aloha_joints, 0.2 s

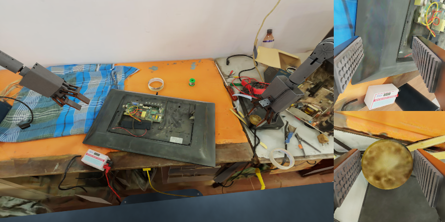R joints -84 45 100 -113 78 105 -65, 413 -431 66, -2 18 -98, 98 18 1, 53. L joints 40 54 -61 -82 -96 82 -38, 511 297 129, -6 -59 -81, -3 -81 59, 51. Torso joints 26. Base. Head -6 53. Camera 61 -5 634, 60 -6 -80, -10 -100 1
[0.699, 0.950, -1.062, -1.436, -1.682, 1.436, -0.658, 0.63, -1.465, 0.785, 1.740, -1.980, 1.368, 1.836, -1.136, 0.66, 0.026, 0.000, 0.000, 0.000, -0.098, 0.920]

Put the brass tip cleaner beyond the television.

[0.699, 0.950, -1.062, -1.436, -1.682, 1.436, -0.658, 0.66, -1.455, 0.771, 1.754, -1.990, 1.395, 1.856, -1.119, 0.60, 0.026, 0.000, 0.000, 0.000, -0.099, 0.918]
